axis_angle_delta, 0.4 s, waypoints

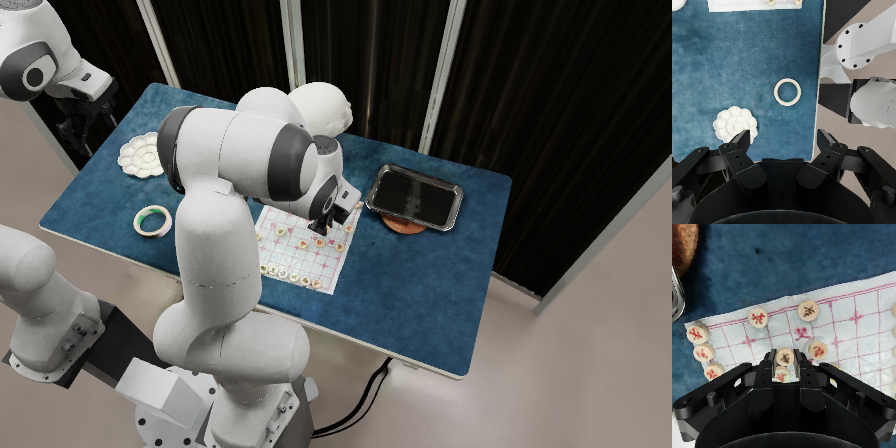R 448 -239 25, 0 0 -100, -98 19 0, 22. L 328 247 315, -2 0 -100, -100 -1 2, 85. Camera -184 -503 1134, 50 18 -85, 34 -94 0

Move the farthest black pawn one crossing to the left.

right position: 0.1 0.0 0.0; rotation: 0.84 -0.54 0.00 0.1; gripper: 3.7
